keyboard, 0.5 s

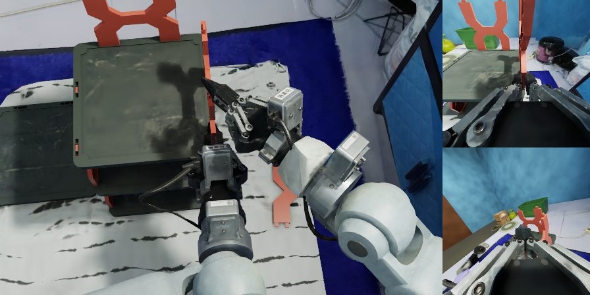R -20 683 369, -72 5 69, 67 29 68, 0. L -15 830 367, -9 32 94, 100 -1 10, 6. Camera 1188, 0 93 37, 100 0 0

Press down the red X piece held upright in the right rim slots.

R> d1 f15 w1 L> x6
